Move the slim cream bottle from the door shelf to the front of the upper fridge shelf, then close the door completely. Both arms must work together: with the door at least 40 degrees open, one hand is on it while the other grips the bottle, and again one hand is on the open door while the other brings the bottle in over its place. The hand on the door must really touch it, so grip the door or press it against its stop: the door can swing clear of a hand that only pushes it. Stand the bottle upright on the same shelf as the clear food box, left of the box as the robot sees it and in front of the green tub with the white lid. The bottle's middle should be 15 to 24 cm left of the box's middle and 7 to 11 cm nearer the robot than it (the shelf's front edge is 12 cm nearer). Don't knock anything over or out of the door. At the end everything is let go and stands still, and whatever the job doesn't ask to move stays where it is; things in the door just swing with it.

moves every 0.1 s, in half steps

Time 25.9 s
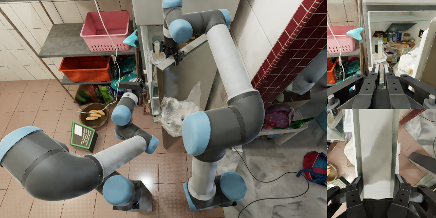C559 R506666421501600496567497426061 L463685406516533593599499483008

R417422592500530500530 L562476499
R430420579500526500518 L599464517
R440422567500522500500 L628454533
R464432534500514500500 L625458565502504498500
R486440507500510500500 L613468592506506498500
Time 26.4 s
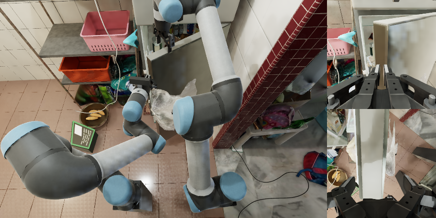C559 R497654433501600497557497418085 L477680410516533593599499483008

R514454471 L582482614508510498500
R535462444 L557494629510510499500
R554470423 L523502629508508498500
R569472409 L496506626506506500500
R573476406 L472508619
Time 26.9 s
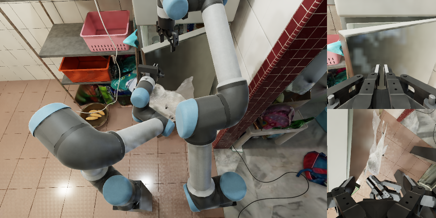C559 R503649425501600496556497417085 L485678427521529593598499479008

R573478408 L456508612
R554484429 L448508609
R535488452 L444508607
R520492471 L444510607
R509494484 L446510609
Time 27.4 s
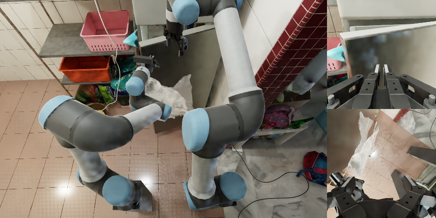C559 R510647416501600496556497417085 L478678444522528594598499478008

R503496490 L448510609
R500496494 L450510610
R500496494 L454512612
R498498496 L456512612
L460512614
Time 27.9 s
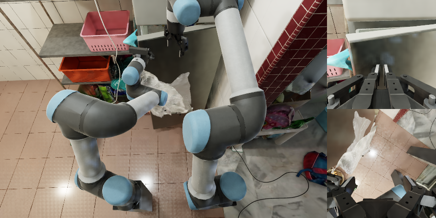C559 R511646415501600497556497417085 L472679460522528594597499478008

L464512614
L466512614
L468512615
L471512601
L476512587
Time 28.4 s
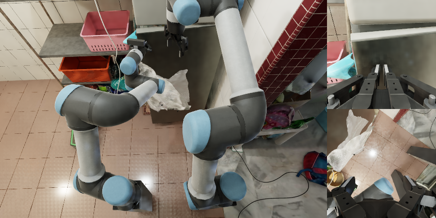C559 R511646415501600497556497417085 L468679476522528594598499478008

L480512571
L483512559
L488510541
L491510528
L487508485498500500540
